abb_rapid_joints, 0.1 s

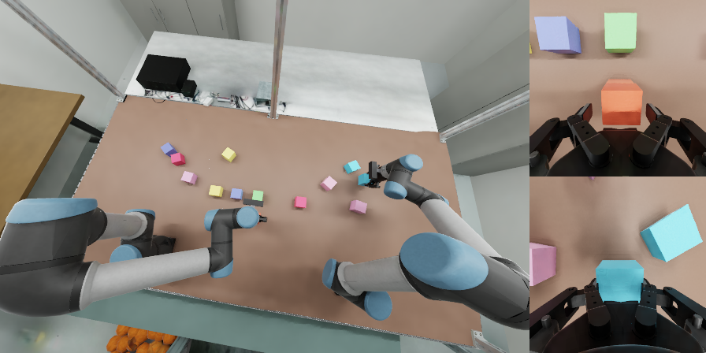R joints -202 -66 108 -132 -90 -110, 571 -613 72, 0 1 -100, 100 -3 0, 52. L joints -258 -73 108 -125 -90 -78, 249 27 125, 0 1 -100, 1 -100 -1, 85. Camera 250 -34 959, 27 4 -96, 15 -99 0
T_ROB_R: MoveAbsJ [-202.0,-66.3,108.1,-131.5,-89.9,-109.9], vmax, fine, tool0;
T_ROB_R: g_MoveTo 52.1;
T_ROB_L: MoveAbsJ [-257.6,-72.8,107.8,-124.5,-89.9,-78.3], vmax, fine, tool0;
T_ROB_L: g_MoveTo 84.8;

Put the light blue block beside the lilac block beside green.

T_ROB_R: MoveAbsJ [-202.0,-67.9,107.2,-129.4,-89.9,-109.9], vmax, fine, tool0;
T_ROB_R: g_MoveTo 12.4;
T_ROB_L: MoveAbsJ [-257.6,-73.7,106.9,-123.1,-89.9,-78.3], vmax, fine, tool0;
